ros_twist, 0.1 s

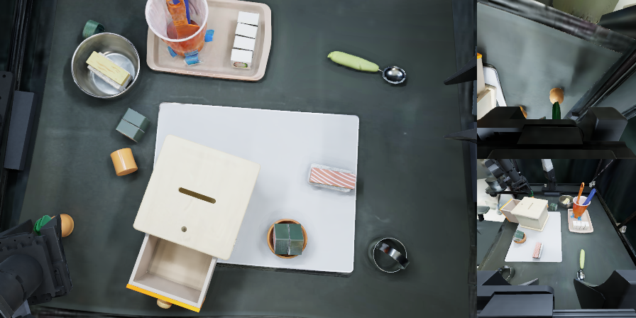R 39 -273 178, 0 76 -65, 100 0 0, 74. L -158 316 76, 28 8 -96, -25 97 0, 43. Camera -118 4 705, 13 2 -99, 7 -100 -1

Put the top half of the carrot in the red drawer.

right_twist: {linear: {x: 0.000, y: 0.000, z: 0.000}, angular: {x: 0.00, y: 0.00, z: 0.00}}
right_gripper: {position: 0.074}
left_twist: {linear: {x: -0.012, y: -0.005, z: 0.001}, angular: {x: 0.00, y: 0.00, z: 0.00}}
left_gripper: {position: 0.046}
